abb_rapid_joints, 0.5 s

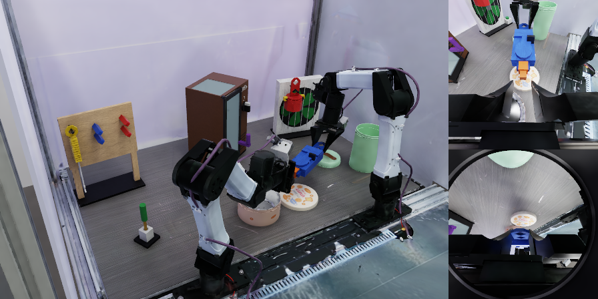R joints -4 100 81 -78 -13 60, 274 -259 128, -10 23 -97, -91 -42 0, 38. L joints -62 78 24 44 2 0, 177 -42 134, 42 -89 -18, -90 -43 1, 38. Camera -624 606 853, 75 -40 -52, -47 -88 0
T_ROB_R: MoveAbsJ [-4.4,99.9,81.1,-78.2,-12.6,60.2], vmax, fine, tool0;
T_ROB_R: g_MoveTo 38.1;
T_ROB_L: MoveAbsJ [-62.4,77.7,23.8,43.6,2.1,0.1], vmax, fine, tool0;
T_ROB_L: g_MoveTo 38.2;

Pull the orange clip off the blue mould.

T_ROB_R: g_MoveTo 0.0;
T_ROB_L: MoveAbsJ [-62.7,82.8,27.5,46.6,1.9,-0.3], vmax, fine, tool0;
T_ROB_L: g_MoveTo 37.7;
